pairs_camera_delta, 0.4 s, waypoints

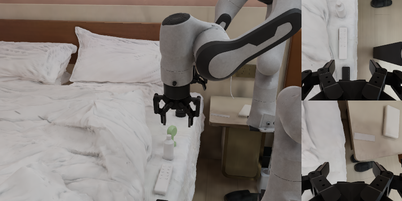R 252 -56 1759, 37 77 51, 90 -17 -40, 84. L 80 65 978, 5 81 58, 98 7 -18, 68. Camera 734, 0 -94 -34

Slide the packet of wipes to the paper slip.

R: position x=+88 y=+4 z=+94 rotation rx=-14.9 ry=-15.3 rz=-13.6 grip=-1 | L: position x=+0 y=+0 z=+0 grip=+1
